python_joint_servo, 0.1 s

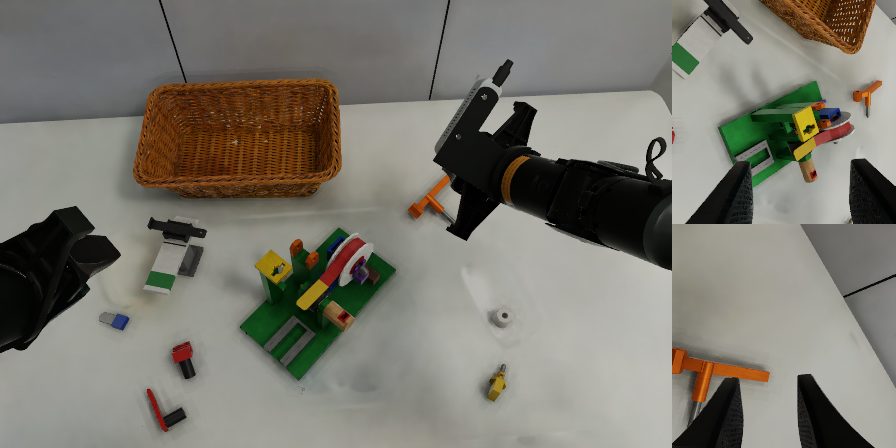R joints 19 89 -44 -55 -1 8, 398 -173 156, 73 24 -64, 66 -51 55, 23. L joints -21 46 -49 -4 55 -55, 209 202 297, 61 -33 -72, 32 -73 60, 40. Camera -1 15 684, 52 -4 -85, -9 -100 0
right.servo_j([0.323, 1.554, -0.776, -0.958, -0.026, 0.133])
right.gripper.move(0.023)
left.servo_j([-0.368, 0.799, -0.859, -0.078, 0.957, -0.954])
left.gripper.move(0.040)

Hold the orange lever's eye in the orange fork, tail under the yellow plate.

right.servo_j([0.190, 1.677, -0.824, -1.298, -0.252, 0.520])
right.gripper.move(0.022)
